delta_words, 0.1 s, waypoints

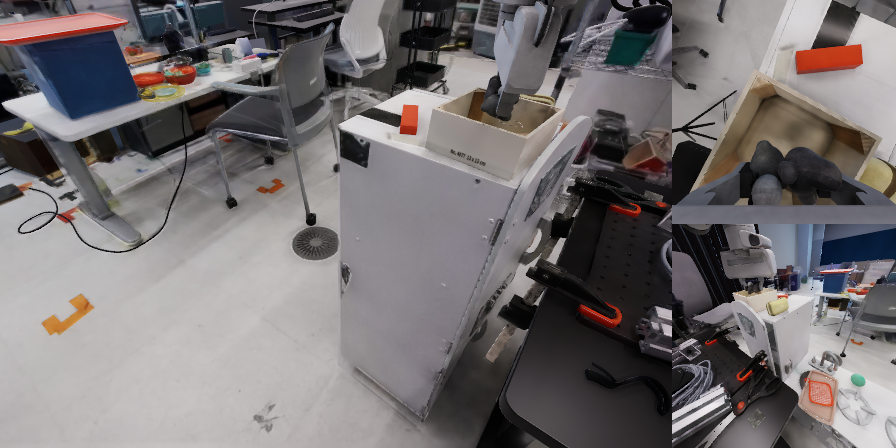R 228 163 454, 1 100 -1, 30 1 96, 47. Camera 239, 0 65 76, 100 1 0

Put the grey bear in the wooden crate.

R left 1 down 18 near 1 tipaway 0 close 4
